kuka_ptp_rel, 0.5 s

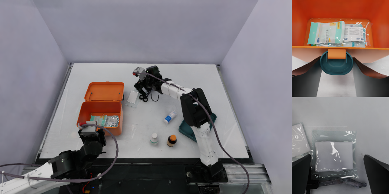R joints 29 135 102 -8 -13 -25, 529 1 40, 56 54 -63, 79 -58 20, 86. L joints -62 21 15 -31 -57 -34, 186 232 106, 94 0 -33, 1 -100 2, 49. Camera -96 9 839, 56 -2 -83, -2 -100 2

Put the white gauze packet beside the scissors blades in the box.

R: PTP_REL {A1 0.17, A2 0.36, A3 0.15, A4 0.05, A5 0.62, A6 0.30}
R: GRIP(86.2)
L: PTP_REL {A1 0.25, A2 -0.40, A3 -0.06, A4 -0.11, A5 0.19, A6 0.27}
L: GRIP(5.2)
